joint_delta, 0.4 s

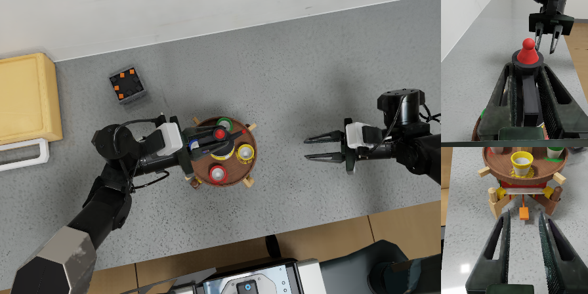R joints -1 98 -52 11 68 -61, 305 -184 190, 18 92 -34, 98 -19 -1, 25. L joints -28 110 -63 -43 -56 9, 347 -1 274, 9 -99 -6, -100 -9 1, 18. Camera 199 27 902, 20 -4 -98, -20 -98 0

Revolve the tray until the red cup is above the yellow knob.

R500500500500500500501 L504507518477500506482
